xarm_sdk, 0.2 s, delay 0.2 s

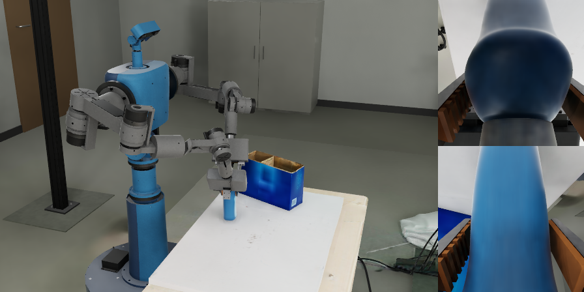R 406 -86 108, -13 63 -77, -98 -20 0, 47. L 400 -67 157, 16 -51 -85, 96 29 1, 52. Camera 943 -1677 908, -32 88 -34, 94 34 0
right.set_servo_cartesian([405.5, -85.8, 107.8, -179.9, 39.9, -78.2])
right.set_gripper_position(594)
left.set_servo_cartesian([400.1, -67.2, 157.2, 179.6, 32.2, 106.5])
left.set_gripper_position(652)

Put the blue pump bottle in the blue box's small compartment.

right.set_servo_cartesian([403.2, -85.9, 105.6, -180.0, 39.8, -78.2])
right.set_gripper_position(463)
left.set_gripper_position(536)
